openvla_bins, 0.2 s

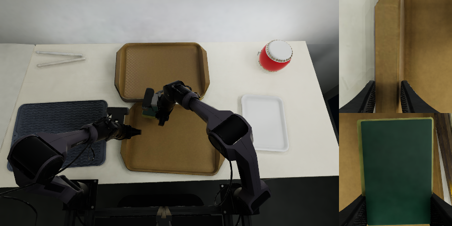R -36 -6 946, -25 31 92, 19 -91 36, 56. L -187 81 933, 9 12 99, 100 2 -9, 27. Camera 942, 2 -36 -93

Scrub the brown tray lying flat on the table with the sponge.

116 127 129 129 122 115 39 128 128 128 128 128 128 0
